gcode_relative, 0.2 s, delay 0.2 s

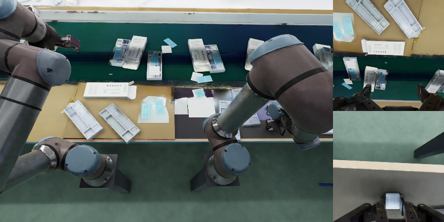R 229 -631 9, 0 0 -100, -4 100 0, 28. L 375 367 436, 50 0 -86, -2 100 -1, 88. Camera -175 -5 930, 49 -3 -87, -1 -100 2

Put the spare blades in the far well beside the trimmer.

T1 G91 G1 X12.8 Y19.8 Z30.7 A0.1 B0.0 C-0.6 S0.1
